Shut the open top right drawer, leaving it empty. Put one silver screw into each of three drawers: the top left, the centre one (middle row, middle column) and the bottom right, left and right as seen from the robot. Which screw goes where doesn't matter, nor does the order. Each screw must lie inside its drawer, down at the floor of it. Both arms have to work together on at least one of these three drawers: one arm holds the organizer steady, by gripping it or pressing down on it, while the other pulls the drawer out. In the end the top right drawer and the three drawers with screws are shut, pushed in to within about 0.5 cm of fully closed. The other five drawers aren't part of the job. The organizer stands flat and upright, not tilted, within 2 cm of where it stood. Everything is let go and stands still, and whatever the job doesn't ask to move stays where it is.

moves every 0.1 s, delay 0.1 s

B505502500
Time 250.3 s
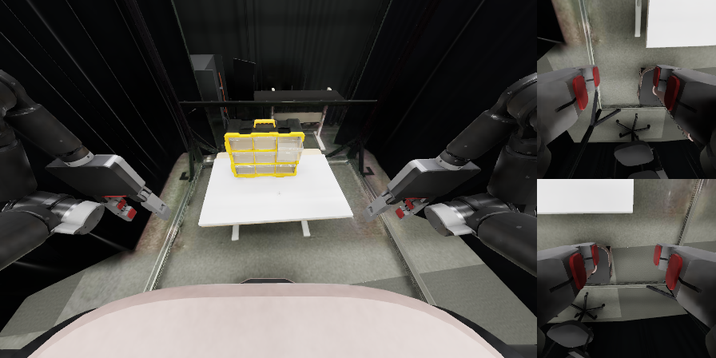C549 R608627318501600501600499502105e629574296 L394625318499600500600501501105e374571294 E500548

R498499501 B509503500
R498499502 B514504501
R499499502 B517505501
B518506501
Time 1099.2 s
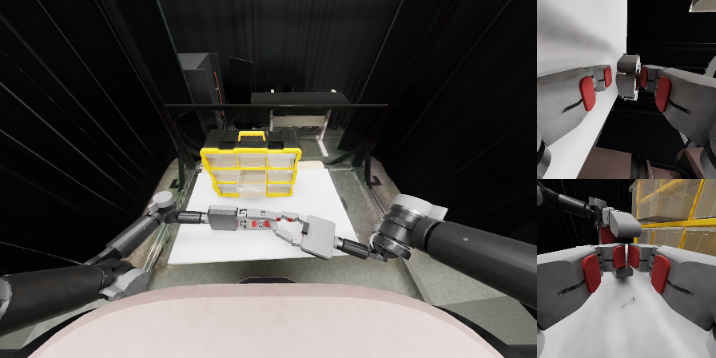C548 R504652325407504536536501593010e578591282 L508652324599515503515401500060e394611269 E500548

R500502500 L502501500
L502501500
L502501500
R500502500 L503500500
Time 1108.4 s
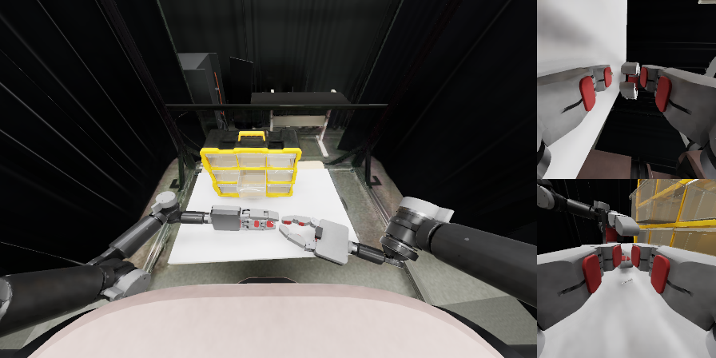C548 R516652321406504535535501594024e584594282 L510652324599515503515401500060e395611269 E500548

hold
hold
hold
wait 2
L500500500500500500491
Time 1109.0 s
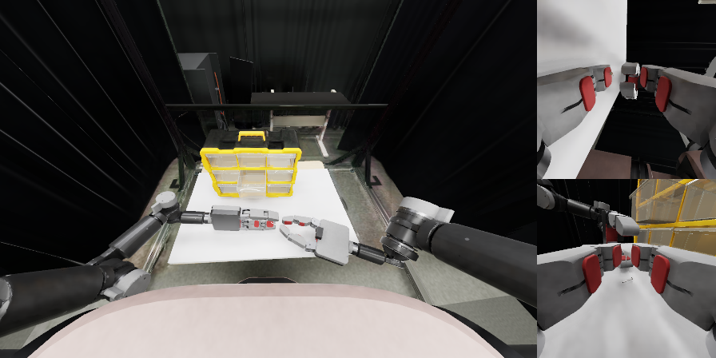C548 R516652320406504535535501594023e584594282 L510652324599515503515401500060e395611269 E500548

L500500500500500500491
L500501500
hold
hold
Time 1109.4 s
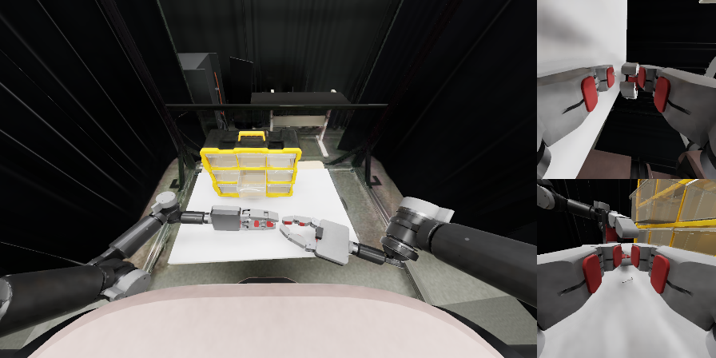C548 R516652320406504535535501594024e584594282 L510652324599515503515401501051e395611269 E500548

hold
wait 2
L500501500500500500494
L501500500500500500494
hold
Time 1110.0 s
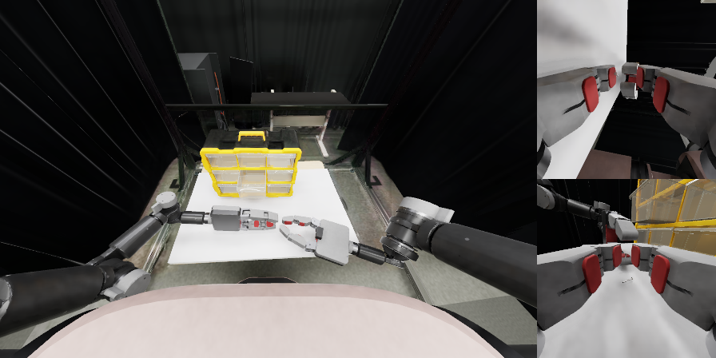C548 R516652320406504535535501594024e584594282 L510652324599515503515401500045e395611269 E500548

hold
hold
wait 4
L500501500500500500495
L499501500500500500495
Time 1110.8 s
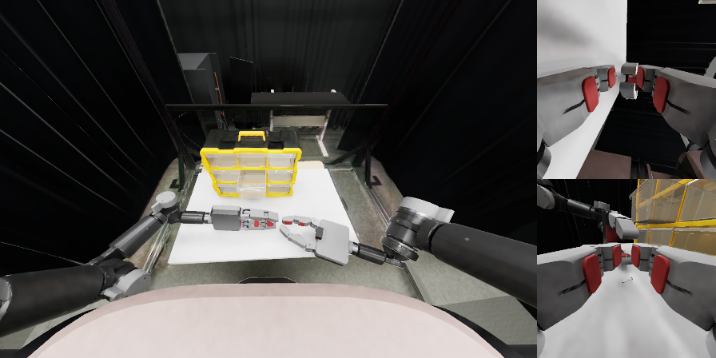C548 R516652320406504535535501594024e584594282 L511652324599515503515401500043e395611269 E500548

hold
hold
hold
hold
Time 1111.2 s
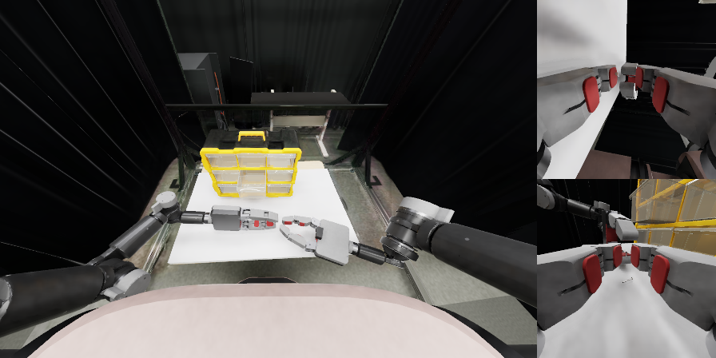C548 R516652320406504535535501594023e584594282 L511652324599515503515401500041e395611269 E500548

hold
hold
L500501500500500500494
L500501500500500500494
hold
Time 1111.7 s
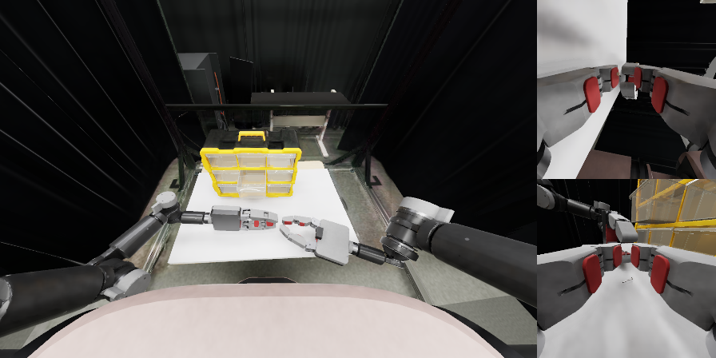C548 R516652320406504535535501594023e584594282 L511652324599515503515401501035e395611269 E500548

hold
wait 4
L500500500500500500495
L501500500499500500495
hold
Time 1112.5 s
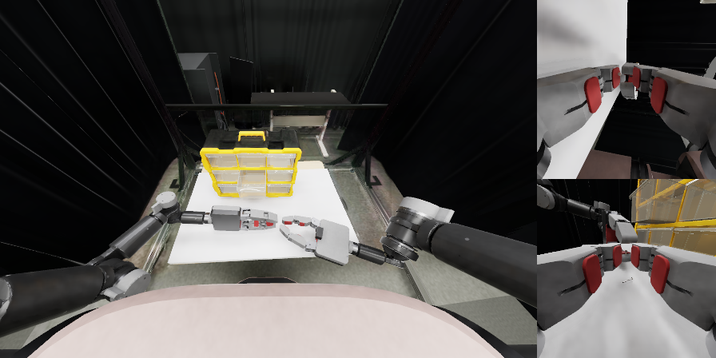C548 R516652320406504535535501594023e584594282 L511652324599515503515401501030e395611269 E500548

hold
hold
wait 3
L500501500500500500491
L499501500500500500491
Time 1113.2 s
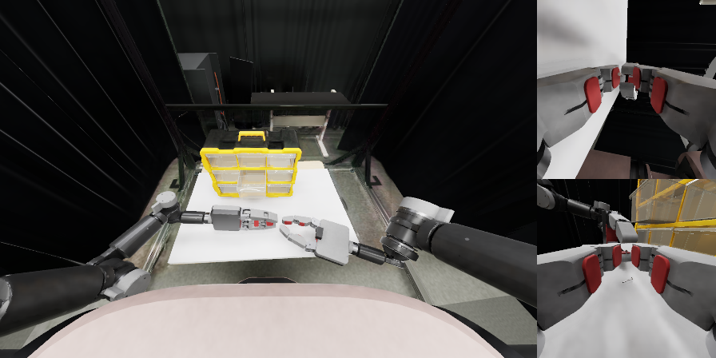C548 R517652320406504535535501594024e584594282 L511652324599515503515401501027e395611269 E500548

hold
hold
hold
hold
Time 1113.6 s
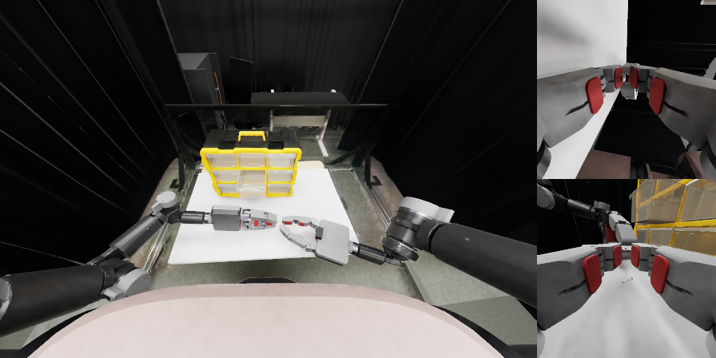C548 R517652320406504535535501594024e584594282 L511652324599515503515401501022e395611269 E500548

hold
hold
hold
hold
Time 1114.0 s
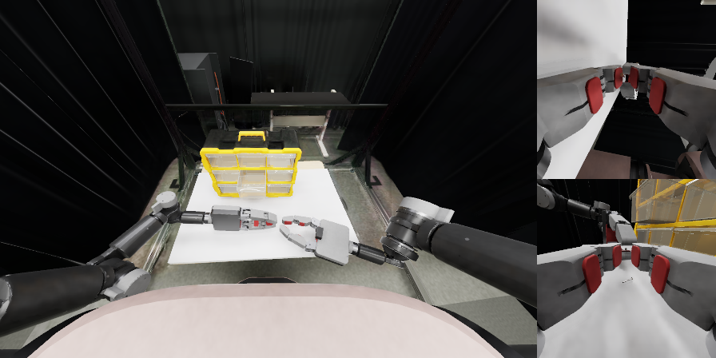C548 R517652320406504535535501594024e584594282 L511652324599515503515401501022e395611269 E500548

hold
hold
hold
hold
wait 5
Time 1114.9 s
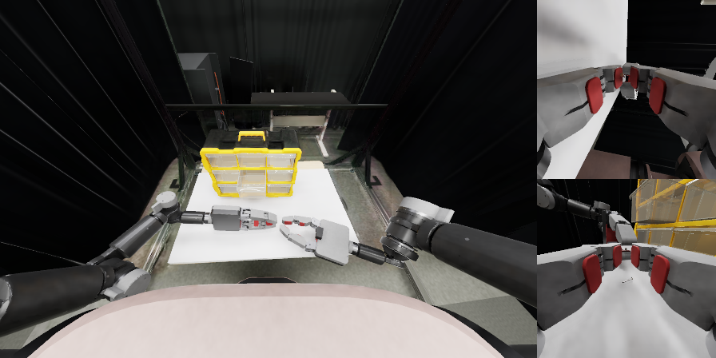C548 R517652320406504535535501594024e584594282 L511652324599515503515401501022e395611269 E500548

hold
hold
hold
hold
hold
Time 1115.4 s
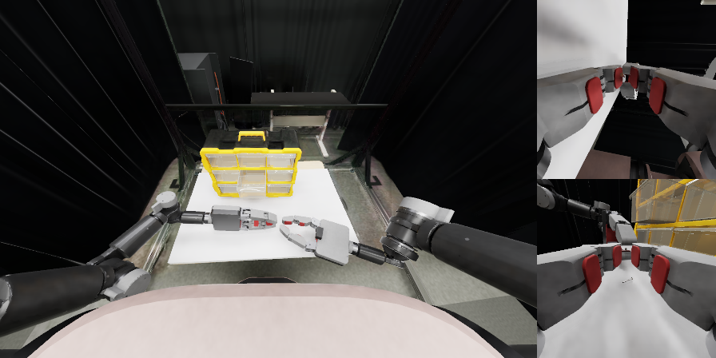C548 R517652320406504535535501594023e584594282 L511652324599515503515401501022e395611269 E500548

hold
hold
hold
hold
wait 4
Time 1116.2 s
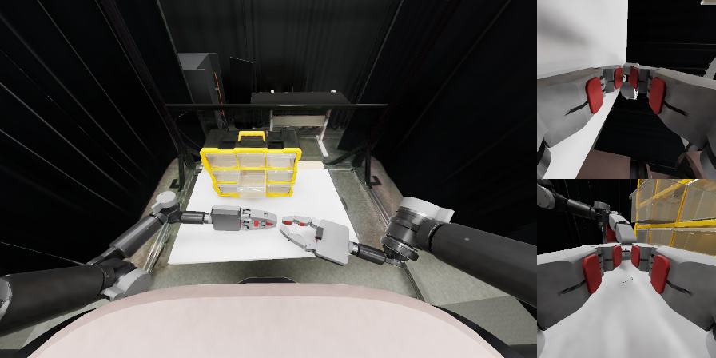C548 R517652320406504535535501594023e584594282 L511652324599515503515401501022e395611269 E500548

hold
hold
hold
hold
hold
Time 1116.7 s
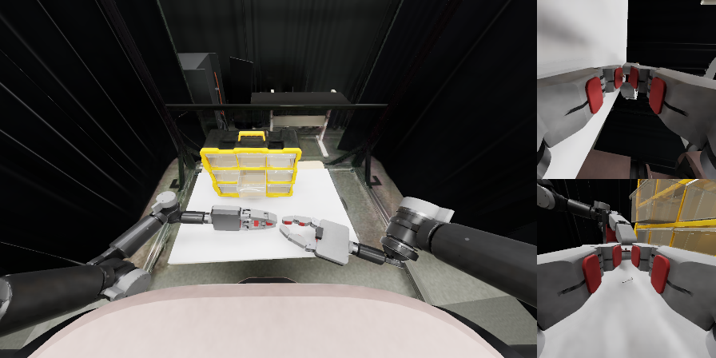C548 R517652320406504535535501594024e584594282 L511652324599515503515401501022e395611269 E500548

hold
hold
hold
hold
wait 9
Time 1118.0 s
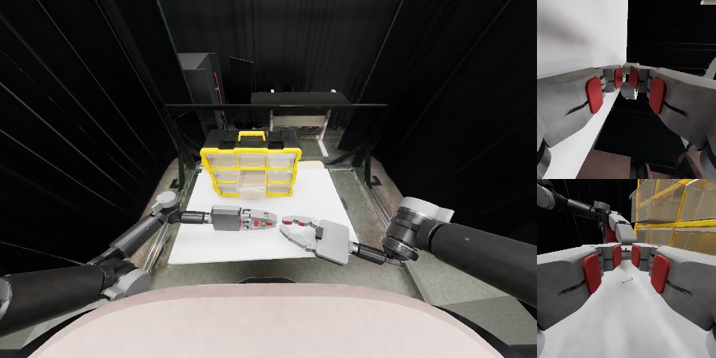C548 R517652320406504535535501594024e584594282 L511652324599515503515401501022e395611269 E500548

hold
hold
hold
hold
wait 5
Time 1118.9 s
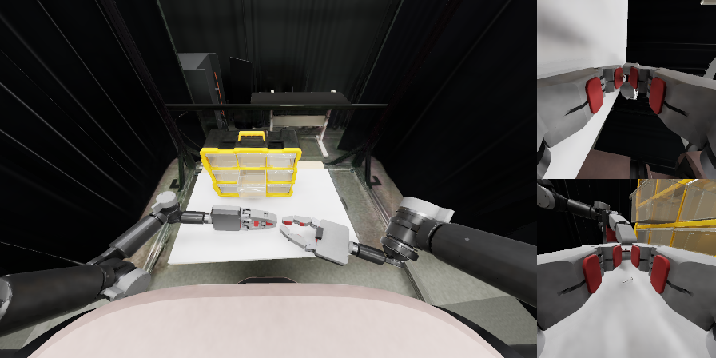C548 R517652320406504535535501594023e584594282 L511652324599515503515401501022e395611269 E500548

hold
hold
hold
hold
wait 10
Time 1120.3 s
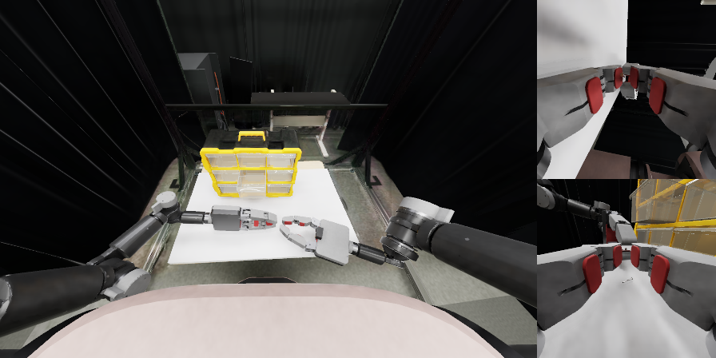C548 R517652320406504535535501594024e584594282 L511652324599515503515401501022e395611269 E500548

hold
hold
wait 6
L500500500500500500488
L500501500499500500488
